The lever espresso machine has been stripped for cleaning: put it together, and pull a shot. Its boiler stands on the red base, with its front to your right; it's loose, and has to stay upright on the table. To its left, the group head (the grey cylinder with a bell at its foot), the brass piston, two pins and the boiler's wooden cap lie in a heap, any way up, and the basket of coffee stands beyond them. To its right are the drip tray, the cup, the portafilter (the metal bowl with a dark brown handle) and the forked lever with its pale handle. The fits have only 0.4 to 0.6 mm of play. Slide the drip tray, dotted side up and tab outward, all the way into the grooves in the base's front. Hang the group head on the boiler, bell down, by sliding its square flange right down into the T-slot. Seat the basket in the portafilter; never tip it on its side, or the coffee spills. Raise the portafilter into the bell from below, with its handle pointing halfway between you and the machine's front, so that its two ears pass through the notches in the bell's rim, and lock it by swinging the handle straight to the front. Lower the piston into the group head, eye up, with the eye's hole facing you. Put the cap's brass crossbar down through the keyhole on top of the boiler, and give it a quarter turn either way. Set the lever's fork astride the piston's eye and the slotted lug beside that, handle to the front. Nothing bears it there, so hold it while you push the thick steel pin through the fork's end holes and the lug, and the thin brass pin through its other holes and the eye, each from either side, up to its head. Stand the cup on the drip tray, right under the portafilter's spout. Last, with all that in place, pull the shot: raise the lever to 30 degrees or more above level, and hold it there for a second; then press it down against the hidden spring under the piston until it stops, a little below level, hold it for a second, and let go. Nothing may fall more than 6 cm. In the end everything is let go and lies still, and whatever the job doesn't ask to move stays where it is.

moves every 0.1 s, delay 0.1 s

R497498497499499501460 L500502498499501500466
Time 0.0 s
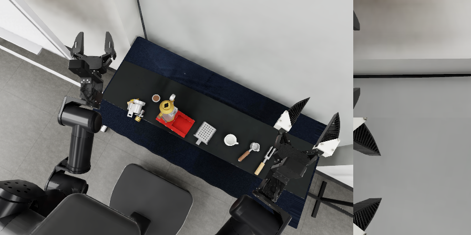C575 R613655304559496581579482442084e523696175 L423664379499488599600501501083e402698236

R493495494499497502460 L501505497497502500466
R486486487498494503460 L500510493493504499469e479500500
R481483481497492504474e518493482 L500513490491505499480e471499500
R478477477497492505487e521491483 L501514488490506500494
R478478475496492505494 L503517487489507500500
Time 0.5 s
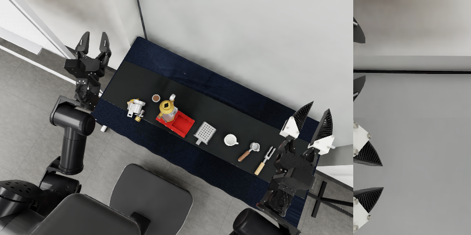C575 R606652299550503586586486450041e527694172 L423668376505498600600499495050e395697236

R479478478497492504500 L500514488490506500500e477497501
R478483478496492505500 L499516487488506499500e473496504
R474493477493491507500 L500520484486508500500
R483493484496494504500 L499513489491505500500
R487501488496497503500 L498511490492505499500
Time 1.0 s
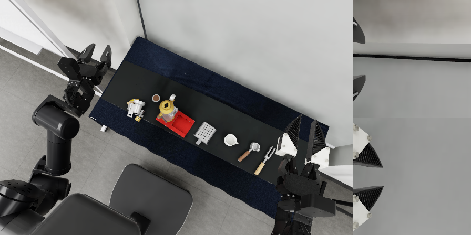C575 R593648289535517592594492466037e537690172 L425677369517519597598495483050e386696236

R480520491492496505500 L501518487488507499500e485496507
R481517493492496504500e521485483 L499514489490505499500e484495509
R487520494492498504500e523482473 L497511491491504500500
R487529493491498505500e520482471 L500515489490506500500
R484536493490497506500 L499513490490506500500
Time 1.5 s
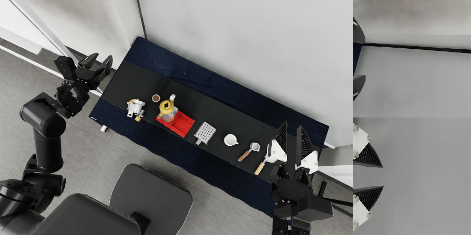C575 R584656286528530591596495472037e544685168 L426686363528536589596489475050e382695239

R490526495493498504500 L499508494494503500500
R490524497493498503500e509490487 L500509495494503501500e489495509
R486530497491498504500e511487485 L502515491491505502500e486493512
R482537496489497505500 L499518490490505502500
R488525498493498504500 L499511494494503501500
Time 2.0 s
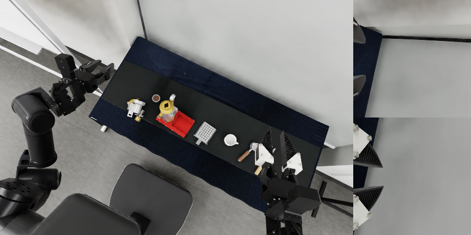C575 R578670283522545587597498476037e549679161 L427692358534549580594486468050e378693244

R488524498494497504500e509486483 L500512494493504502500
R486528497492497504500e512480477 L502516491491505503500e488491514
R482539494489497505500 L501518490490505503500e485490515
R487527497492498504500 L500514493493503503500
R487525497493498504500e512479484 L502514493493504503500
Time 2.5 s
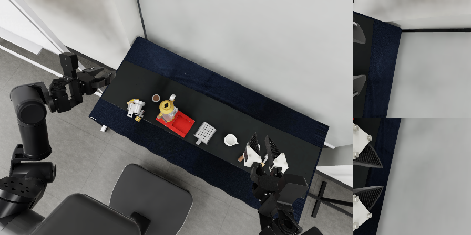C575 R571683282515557581598502481037e554673155 L427700354538562569592485463050e375690249

R485529497492498504500e515473482 L504516491492505503500e491491512
R481540494489497504500 L503520489490506504500e488489514
R487529495492498503500 L501515493493504503500
R487525496493498504500e512480496 L502514493493504502500
R485527498492498504500e515476497 L502517490491505503500
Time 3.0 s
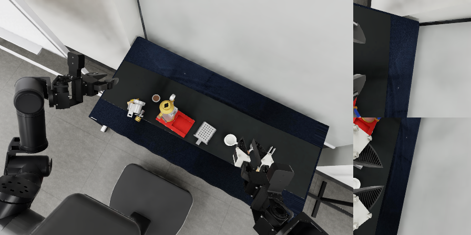C575 R564696280509567573598506483037e559665151 L428707350539571558590484459050e372686254

R482537494489497504500 L502521488490505504500e486485515
R487526496493498503500 L501515492493504503500
R487521498494499503500 L502516492493504503500
R482525498493500504500 L503518490491505503500
R478531498491499504500 L503521488490506504500e487481517
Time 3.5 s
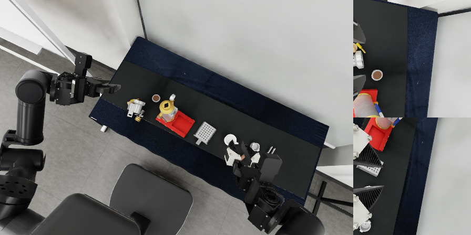C575 R556709279502577564598510485037e564658153 L430716345540581543587482454050e368681260

R485521499494499502500 L501514492493504503500e484482512
R484518500495501502500 L501515491493503503500
R480522500494502502500 L503519488492504504500
R471528499493502504500 L503522487491505505500e496485515
R480518501496501503500 L502514492494504503500e489482512
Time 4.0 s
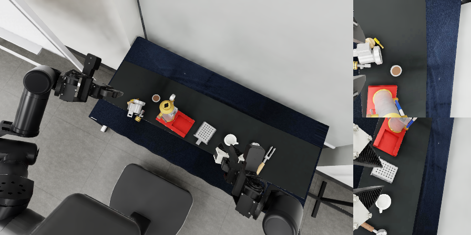C575 R549720278500584555598512482037e565659159 L430724340538588529585480451050e365676265

R479517501496501502500 L499517491495502504500
R477520501494503502500 L500523486495501505500
R467525501493503504500 L502527482494501505500e498496502
R478516502496502502500 L502517487496501503500e492490504
R478516501496502502500 L499520487499500504500
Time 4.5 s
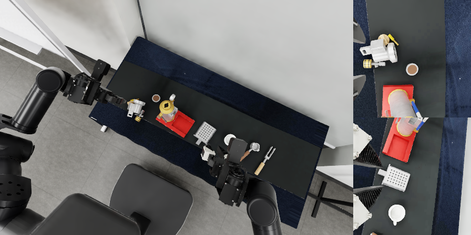C575 R538731277499589546596514476037e562666166 L432733334533593519584480450050e363671269

R476520501495503502500 L500526483500499506500
R468525500494503503500 L501534476498498507500
R473522500494503503500e494509516 L502533476499498506500e497505491
R477518501495502502500e498503514 L501531477500497506500e495504491
R485514501496501501500 L499529478500498506500
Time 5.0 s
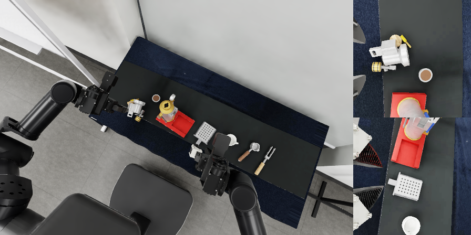C575 R526741277498592538594515470037e558673173 L432746327524595519587488453050e362673266

R488510500 L501521482499499503500
R492506500499501501500 L500517487500499503500
R495504501 L500514490500498503500
R495505500499501500500e505494504 L501514489500499503500
R496504499e508491505 L500511492
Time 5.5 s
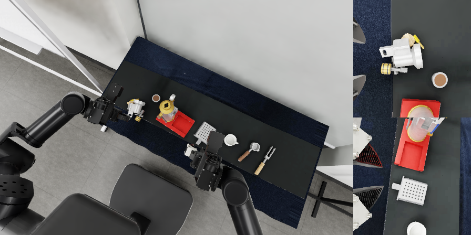C575 R520745277497594535593515467037e556674176 L431757320515597520590495456050e363677262

R499502499 L500509493500499502500
R498501500499500500500 L501507494
L502507494
L500508494500499501500
Re507491502 L500508494
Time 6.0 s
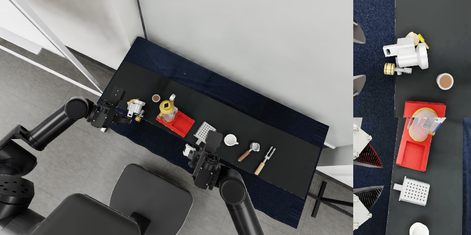C575 R519746277498594533593514466037e558672178 L431760317512597521590498457050e364678260

Re508490502 L500506494
R502500499 L500503497
L501501499
L501501499
L500501499
hold
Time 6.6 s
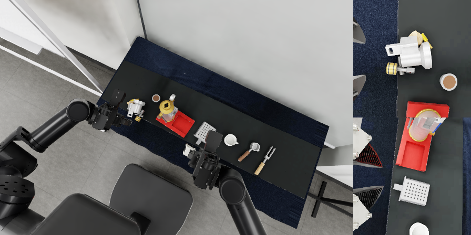C575 R519747277498594533593514466037e560670178 L431762316512597521591498458050e364679259

hold
hold
hold
hold
R501504502499501499500 L502501503500499501532
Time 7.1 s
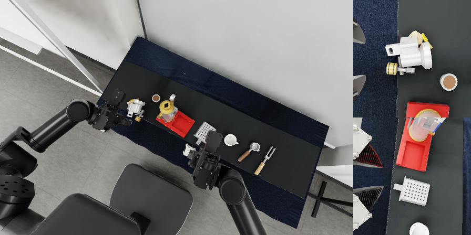C575 R519747277498594533593514466037e560670179 L431762316512597521591498458050e364679259

R502508503498502499500 L503503507500499501532
R503518507496504498500 L508506515500498501526
R505526511494506496500 L509508522501497502512
R504532513492507496500e488508534 L513509526501497502500
R503533514491507496500e487505537 L514511528501496502500
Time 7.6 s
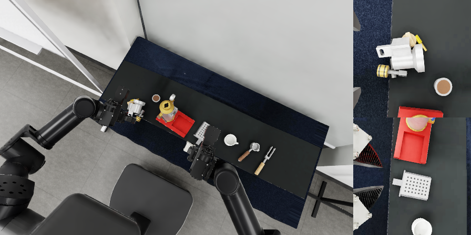C575 R521755280504596527591508459037e556674185 L434765322508597521592501461082e370681262

R506529512492506495500 L512509526500496501500
R504530513493506495500 L512509525500497501500
R505530512493506495500 L510509526501497502500
R504527510493506496500e485499531 L511508523501497501500
R502517508495504497500e492495524 L507505516
